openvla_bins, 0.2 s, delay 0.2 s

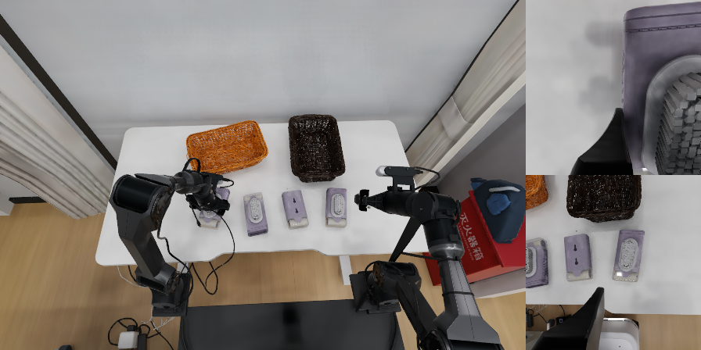R 311 67 802, -15 1 99, 99 5 15, 100. L -176 121 1011, 4 46 89, 97 20 -14, 71. Camera 1014, 1 -50 -87

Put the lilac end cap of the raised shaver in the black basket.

114 124 131 125 117 134 188 146 125 116 130 147 130 77
